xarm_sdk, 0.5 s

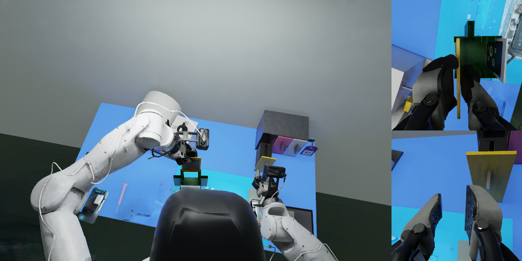R 440 -242 180, 92 9 -39, 1 -98 -20, 24. L 446 33 263, 0 -50 -86, -100 -3 1, 3. Camera 64 4 1167, 48 2 -87, 5 -100 1
right.set_servo_cartesian([439.7, -241.6, 180.1, -153.4, -64.1, -23.6])
right.set_gripper_position(168)
left.set_servo_cartesian([446.3, 32.7, 262.8, 179.1, -30.1, -87.8])
left.set_gripper_position(22)

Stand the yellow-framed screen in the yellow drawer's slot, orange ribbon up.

right.set_servo_cartesian([432.4, -188.2, 240.6, -111.7, -49.5, -39.1])
right.set_gripper_position(167)
left.set_servo_cartesian([447.6, 35.8, 332.7, 172.5, -45.6, -76.6])
left.set_gripper_position(0)
